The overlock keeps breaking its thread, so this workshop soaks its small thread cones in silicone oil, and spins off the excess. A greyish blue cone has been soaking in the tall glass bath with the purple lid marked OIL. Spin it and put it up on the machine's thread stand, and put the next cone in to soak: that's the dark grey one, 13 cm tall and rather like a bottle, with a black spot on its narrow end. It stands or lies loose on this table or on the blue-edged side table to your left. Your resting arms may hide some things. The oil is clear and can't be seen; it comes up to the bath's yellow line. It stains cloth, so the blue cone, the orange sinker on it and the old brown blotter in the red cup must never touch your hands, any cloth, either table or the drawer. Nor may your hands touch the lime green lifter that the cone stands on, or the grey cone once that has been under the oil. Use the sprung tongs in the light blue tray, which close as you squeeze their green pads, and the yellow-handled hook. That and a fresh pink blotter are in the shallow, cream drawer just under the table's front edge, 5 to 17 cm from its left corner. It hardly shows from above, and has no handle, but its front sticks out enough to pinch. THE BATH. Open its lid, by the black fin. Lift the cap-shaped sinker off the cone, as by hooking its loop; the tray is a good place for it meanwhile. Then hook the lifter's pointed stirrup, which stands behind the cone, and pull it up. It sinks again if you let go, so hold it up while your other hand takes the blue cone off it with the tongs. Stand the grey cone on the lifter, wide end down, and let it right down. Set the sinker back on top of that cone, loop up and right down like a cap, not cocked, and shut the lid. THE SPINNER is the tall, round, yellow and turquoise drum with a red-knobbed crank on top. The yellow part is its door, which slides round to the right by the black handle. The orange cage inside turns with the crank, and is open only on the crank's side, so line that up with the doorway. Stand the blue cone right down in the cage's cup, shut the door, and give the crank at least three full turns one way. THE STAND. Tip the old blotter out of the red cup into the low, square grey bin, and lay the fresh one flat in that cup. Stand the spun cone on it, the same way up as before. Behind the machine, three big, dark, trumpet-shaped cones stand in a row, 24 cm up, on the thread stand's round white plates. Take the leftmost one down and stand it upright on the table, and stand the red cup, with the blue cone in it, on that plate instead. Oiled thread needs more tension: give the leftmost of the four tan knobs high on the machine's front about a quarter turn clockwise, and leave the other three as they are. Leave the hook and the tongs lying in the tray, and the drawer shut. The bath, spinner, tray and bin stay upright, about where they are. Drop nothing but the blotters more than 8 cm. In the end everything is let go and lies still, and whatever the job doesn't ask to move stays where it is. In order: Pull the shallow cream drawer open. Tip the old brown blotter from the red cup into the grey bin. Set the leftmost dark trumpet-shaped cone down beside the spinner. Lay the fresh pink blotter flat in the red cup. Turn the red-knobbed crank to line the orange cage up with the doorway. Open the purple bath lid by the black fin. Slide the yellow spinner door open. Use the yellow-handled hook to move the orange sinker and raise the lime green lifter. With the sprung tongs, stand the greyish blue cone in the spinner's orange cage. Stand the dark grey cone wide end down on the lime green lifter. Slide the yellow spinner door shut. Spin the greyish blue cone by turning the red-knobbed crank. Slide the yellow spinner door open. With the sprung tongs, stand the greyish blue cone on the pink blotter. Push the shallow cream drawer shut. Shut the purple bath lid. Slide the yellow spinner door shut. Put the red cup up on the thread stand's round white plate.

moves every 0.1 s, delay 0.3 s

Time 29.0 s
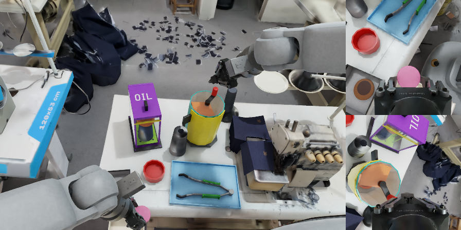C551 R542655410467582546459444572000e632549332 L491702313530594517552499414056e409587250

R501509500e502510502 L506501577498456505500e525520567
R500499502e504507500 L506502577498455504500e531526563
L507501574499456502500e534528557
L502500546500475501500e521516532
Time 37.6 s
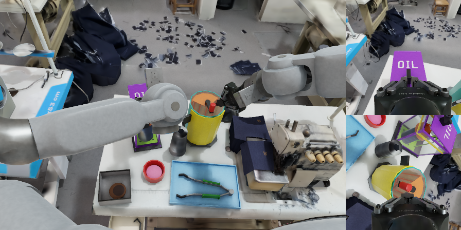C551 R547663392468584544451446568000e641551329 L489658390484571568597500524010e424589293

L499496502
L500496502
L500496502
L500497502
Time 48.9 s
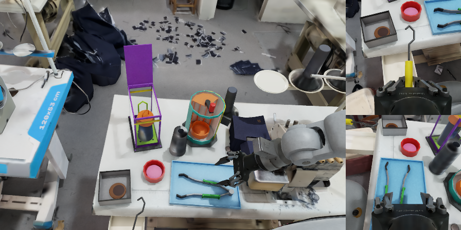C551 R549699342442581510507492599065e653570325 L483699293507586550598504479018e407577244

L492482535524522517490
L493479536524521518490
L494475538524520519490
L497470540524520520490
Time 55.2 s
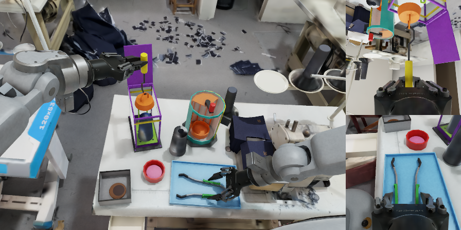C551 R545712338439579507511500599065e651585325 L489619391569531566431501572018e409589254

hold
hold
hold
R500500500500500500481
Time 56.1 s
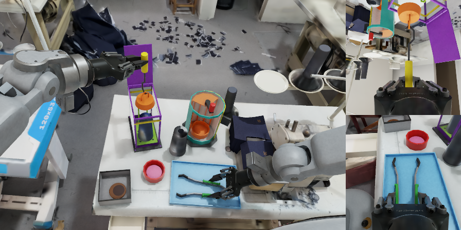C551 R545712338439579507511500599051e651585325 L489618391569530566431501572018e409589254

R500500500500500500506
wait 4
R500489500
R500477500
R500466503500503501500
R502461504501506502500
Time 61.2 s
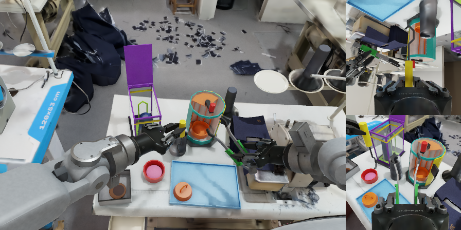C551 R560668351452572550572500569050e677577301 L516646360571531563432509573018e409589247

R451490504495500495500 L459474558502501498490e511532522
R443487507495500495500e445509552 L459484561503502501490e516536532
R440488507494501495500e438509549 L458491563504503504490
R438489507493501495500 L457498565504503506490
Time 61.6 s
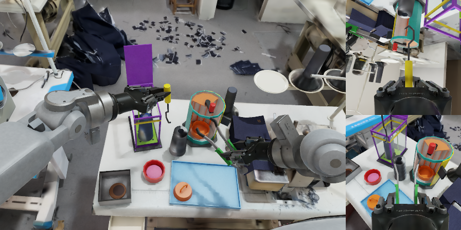C551 R549667351458578546574500567050e667578313 L504632380576527559436512576018e411595254

R439489508493501494500 L458504565504502507490
R464491509497501497500 L472504540502500504490
R487495507 L486501515
R502501503 L496503501
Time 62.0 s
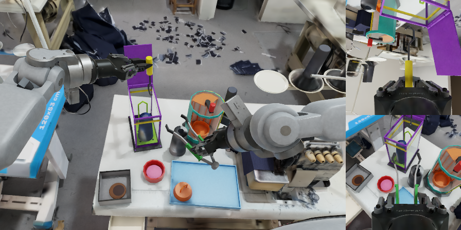C551 R526664352466586537575501566050e643580331 L490629403578529555442503581018e418606269

R502501501
R502501501
R502501501
hold
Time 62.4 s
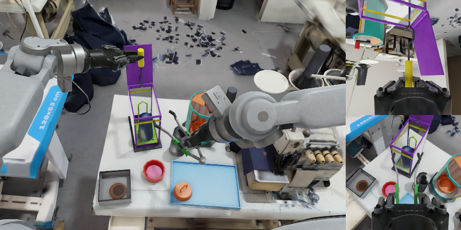C551 R520662354467587537575501566050e634579335 L485630410577530556441501581018e421607277

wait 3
L500514500500498499490
L500528500500497499490
L502541498
L500542500
L498538499
L498533497
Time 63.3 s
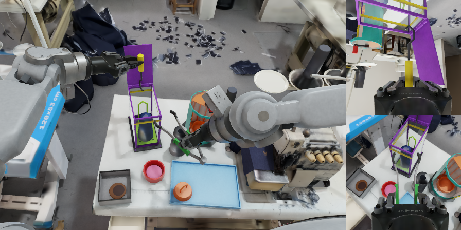C551 R520662354467587537575501566050e634579335 L485637410576529557440501580018e422609276

L500517493
L502506488
L503494489
L503488492
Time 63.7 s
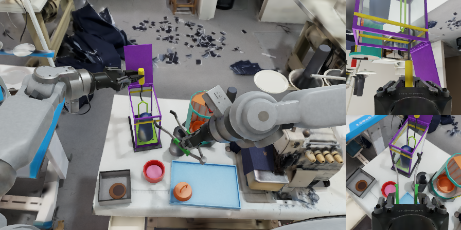C551 R520662354467587537575501566050e634579335 L485650409576530558439501580018e424613275

L502483496
L500482499
L500473501
L500464501
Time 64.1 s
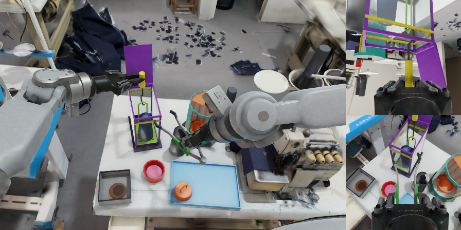C551 R520662354467587537575501566050e634579335 L486648406576530557439502580018e422612272

L501452501
L501448501
L501446501
L501446501
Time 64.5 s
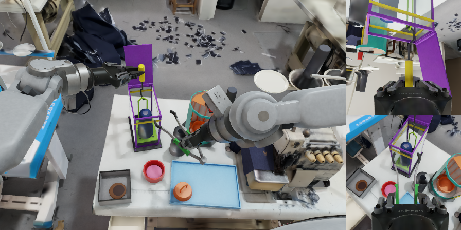C551 R520662354467587537575501566050e634579335 L486639405576531557439503579018e420608271

L501445500
L501445500
L501464500
L501484500
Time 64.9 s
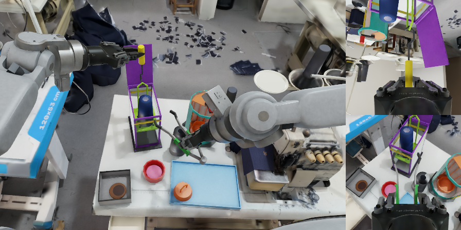C551 R520662354467587537575501566050e634579335 L486621405576531557439503579018e417603271

L500497500
L500497500
L500497500
L500497500
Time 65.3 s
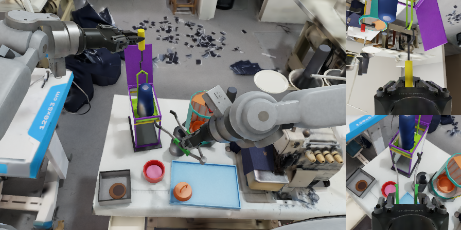C551 R520662354467587537575501566050e634579335 L486610405576530557439502579018e417600272

L500497500
L500498500
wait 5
R492500509
R485500519
R479498525501501500500
R479497527e475491508
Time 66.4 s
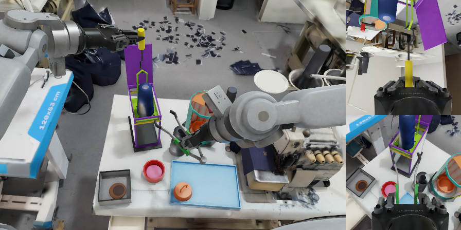C551 R520662354467587536575501566050e633578335 L486609405576530558439502579018e417600272

R480498523e477488507
R485498522
R486499519
R485499518
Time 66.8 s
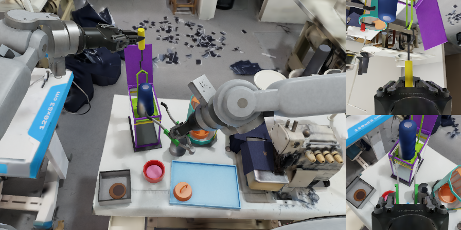C551 R512662363467587537575501566050e626577337 L486609405576530558439502579018e417600272

R484498518
R484498518e481489504
R491498511e487489502
R498498505
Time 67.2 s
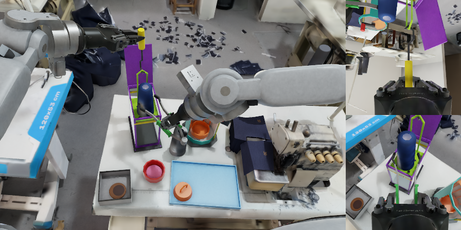C551 R506662371468587537575500566050e620575339 L486609405576530558439501579018e417600272

hold
hold
hold
R499500499500501500490
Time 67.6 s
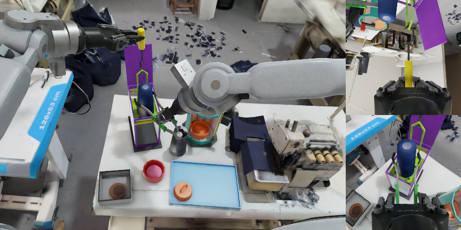C551 R503662374468587537576500565050e616573340 L486609405576530558439501579018e417600272

hold
R500500500500500500460
R500500500500500500460
R500500500500500500460
R500500500500500500460
R500500500500500500460
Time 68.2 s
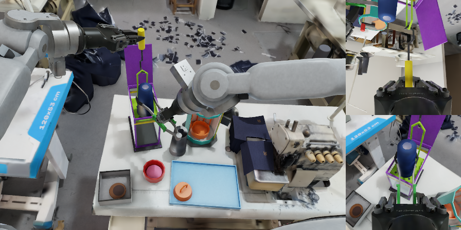C551 R503662374468587538576500565043e615573340 L486609405576530558439501579018e417600272

R500488500
R500477500
R500468501
R501467500
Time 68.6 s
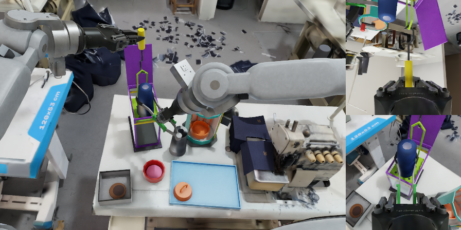C551 R503661374468587537576500565043e616572340 L486609405576530558439501579018e417600272

R516476489500504500490e514479496
R530485479501508500490e524483494
R542498471501509500490
R546506465500510500490
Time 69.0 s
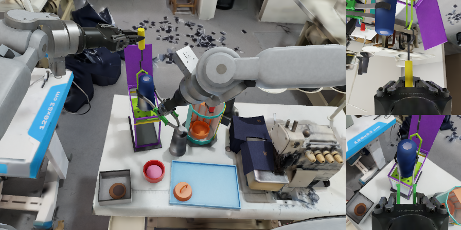C551 R505651373469587537577500564043e618567339 L486609405576530558439501579018e417600272

R544514469499509500490
R536518472499507500490e527516492
R535522477500508500490e523518492
R533524477499508500490
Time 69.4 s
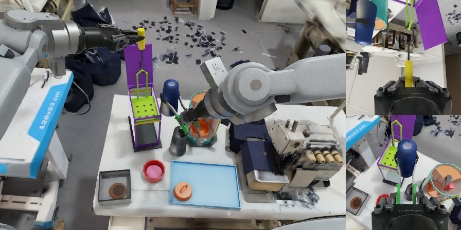C551 R521650363474587543586500552043e630564336 L486609405576530558439501579018e417600272

R533527480499508500490
R531529482500508500490
R529534484499508499490
R525537486499508500490
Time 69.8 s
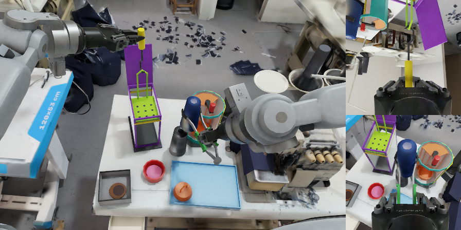C551 R536659355479587545591500541043e639570333 L486609405576530558439501579018e417600272

R519541493499509500490
R514545495499509499490
R507545502500507499490
R504545506499505500490
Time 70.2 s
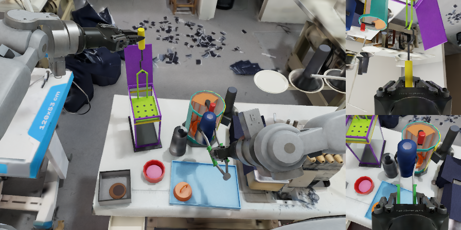C551 R546672350485587548596501529043e643578331 L486609405576530558439501579018e417600272

R502527505
R502509502
R498500501
R498500501
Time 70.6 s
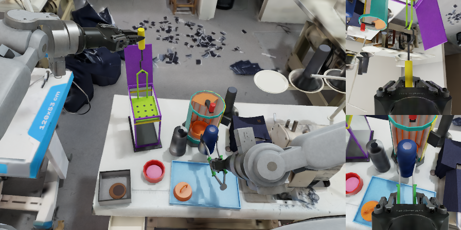C551 R550689351490587548598500521043e641588331 L486609405576530558439501579018e417600272

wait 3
R497501513501502500490
R494503525501503499490
R494503534501504499490
R494502536501505500490
R495501537501505500490
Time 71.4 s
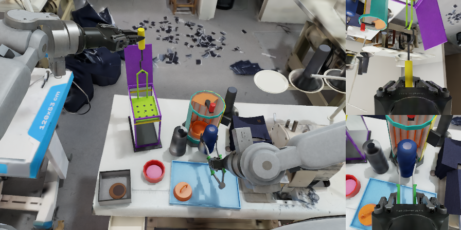C551 R549690354491587549598500519043e639589331 L486609405576530558439501579018e417600272

R494501536500504500490
R496500529500503500490
R498499523
R499501514e497505500
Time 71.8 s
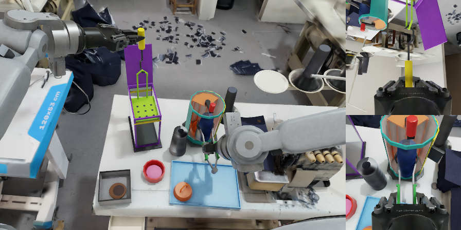C551 R545691368493586550599500513043e635589333 L486609405576530558439501579018e417600272

R500502510e498506499
R501508504
R502511502
R501512499
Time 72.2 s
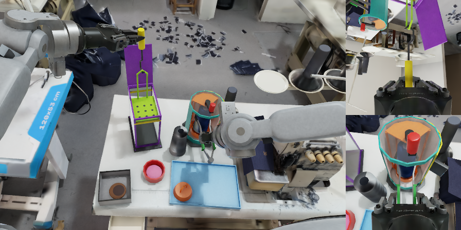C551 R544691376494586550599500511043e632590334 L486609405576530558439501579018e417600272

R501512499
R501511500
R502510500
R501506500
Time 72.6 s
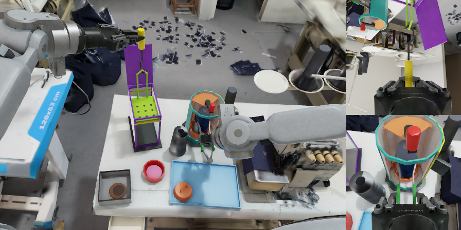C551 R544695377494586550599500511043e632593333 L486609405576530558439501579018e417600272

R500503499
hold
hold
R500501499500501500509
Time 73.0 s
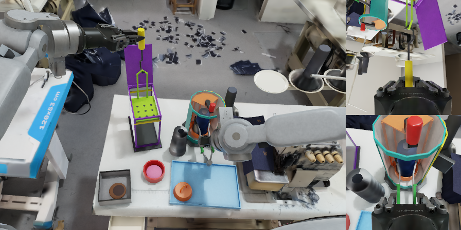C551 R544698377494586550599500511043e631594333 L486609405576530558439501579018e417600272

hold
hold
hold
hold
hold
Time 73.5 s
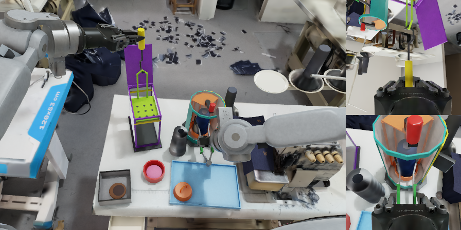C551 R544698377495586550599500510044e631594333 L486609405576530558439501579018e417600272

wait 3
R500493500
R500485500
R500474502
R500469502
R500467500
R500468497
R502479487500498500500
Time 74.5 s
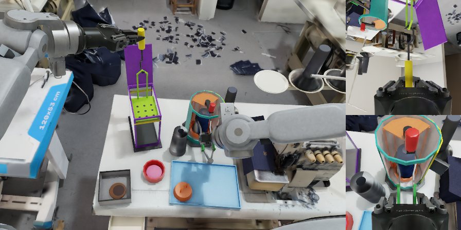C551 R544692377495587550600500510044e632591333 L486609405576530558439501579018e417600272

R503490477500496500500
R505497471500496500500e512501495
R506498470500496500500
R505500472500497500500
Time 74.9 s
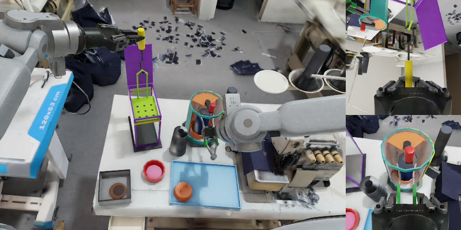C551 R545682373494586550599500511044e635586333 L486609405576530558439501579018e417600272

R504500476500497500500
R504500478
R505500479500498500500
R504502478499495500500e504492499
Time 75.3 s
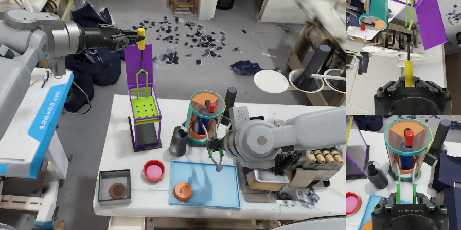C551 R547681363492586550599500516044e639586332 L486609405576530558439501579018e417600272

R504504479499493499500e505490499
R504506483499490499500
R502509484498487499500
R505517485497481498500
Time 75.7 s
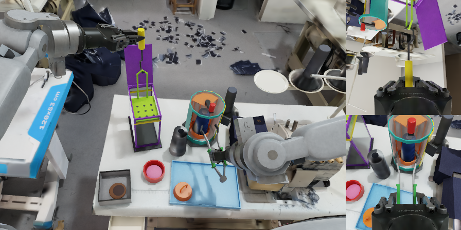C551 R549682354490587549598500521044e642585331 L486609405576530558439501579018e417600272

R504522484496474497500
R509529481495469496500
R508533481495465496500e516494491
R510540487496475496500e507507495
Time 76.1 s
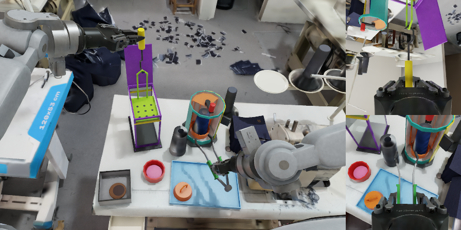C551 R548687346479588542589500545044e646583329 L486609405576530558439501579018e417600272

R508544493497487498500
R505536495498494499500
R504525498
R501516500
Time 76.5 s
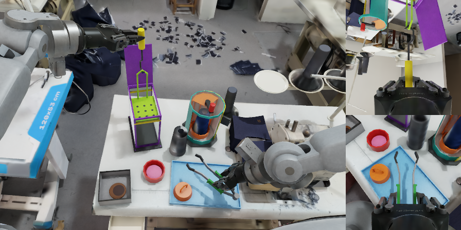C551 R550701340469591526563500577044e650582327 L486609405576530558439501579018e417600272

R500513499
R501508499
R500503499
R500501498
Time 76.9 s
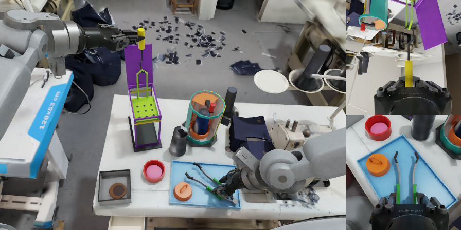C551 R551710339469592524561500579044e648586327 L486609405576530558439501579018e417600272

hold
hold
hold
hold
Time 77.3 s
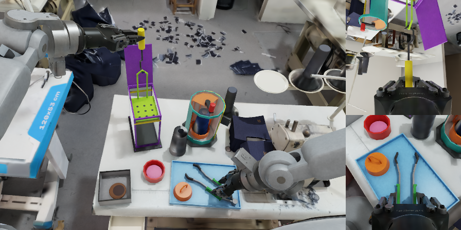C551 R551712339469592524561500579044e647587327 L486609405576530558439501579018e417600272

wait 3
R500500500500500500534
R500500500500500500534
R500500500500500500523
R500499501500500500507
R501488500
R501477500
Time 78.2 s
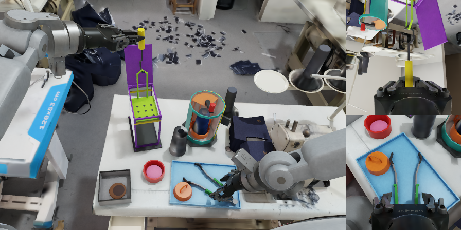C551 R551712339469592524561500579073e648587327 L486609405576530558439501579018e417600272

R494465510504504502500
R487460516508508505500
R473470527514515510500
R464484536518520513500e486543499
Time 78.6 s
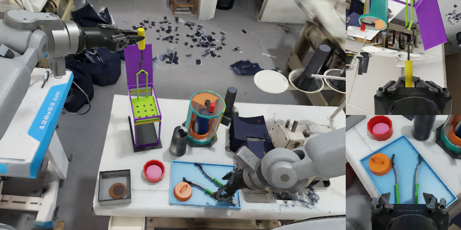C551 R551706339469592524562500579076e649586327 L486609405576530558439501579018e417600272

R459493534519521514500e474558500
R460494536518522514500
R460494535518522514500
R460493538519522514500
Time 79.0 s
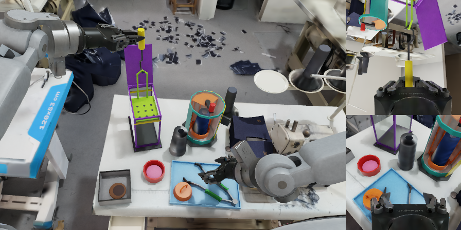C551 R540695353465578552579495561076e645593326 L486609405576530558439501579018e417600272

R477500520510513507500e467537492
R494504506502504501500e492517493
R504501504
R502499503
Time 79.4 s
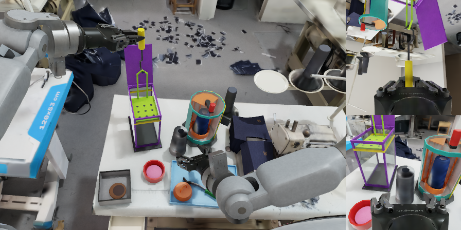C551 R524691367471554579594500535076e628613326 L486609405576530558439501579018e417600272

R501499502
R502500502
hold
hold
